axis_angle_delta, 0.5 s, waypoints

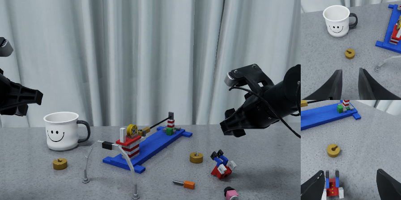R 365 -181 134, 78 24 -58, 40 -90 16, 61. L 281 260 200, 81 -15 -57, -19 -98 0, 20. Camera -287 31 369, 96 -3 -27, -3 -100 0

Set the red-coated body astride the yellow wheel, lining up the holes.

right position: -3.6 1.0 -3.8; rotation: 0.05 0.88 0.47 13.4; gripper: 6.2
left position: 0.0 0.0 0.0; rotation: -0.78 -0.32 0.54 0.1; gripper: 2.0
